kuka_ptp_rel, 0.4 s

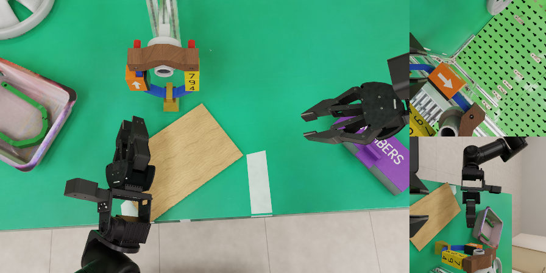R joints -41 -63 36 -105 -43 26 71, 447 -185 322, -1 86 -51, 100 1 0, 28. L joints -18 32 -70 -86 75 -56 24, 533 145 139, 100 -3 2, -4 -71 70, 29. Camera 207 4 978, 33 -1 -94, -4 -100 0

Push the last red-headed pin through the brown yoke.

END
